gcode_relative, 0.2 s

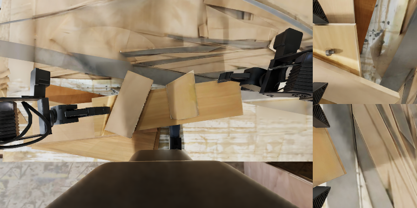R 254 -309 86, 12 4 -99, -28 -96 -8, 103. L 137 218 103, 5 -52 -85, 10 -85 52, 103. Camera 146 14 561, 5 -2 -100, 0 -100 2

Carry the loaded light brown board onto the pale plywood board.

T1 G91 G1 X-8.0 Y49.0 Z0.3 A0.1 B0.4 C0.0 S102.9
T2 G91 G1 X-7.8 Y49.3 Z-1.1 A-0.3 B0.0 C-0.3 S102.7
